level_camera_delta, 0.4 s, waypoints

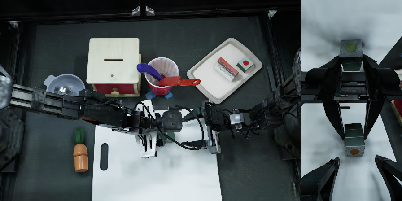R 93 829 216, -93 36 -7, -7 1 100, 55. L 29 831 206, 51 86 3, -6 0 100, 35. Camera 866, 0 94 35, 100 0 0

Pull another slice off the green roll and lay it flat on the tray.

R470507494500499501501 L499502501500500500489
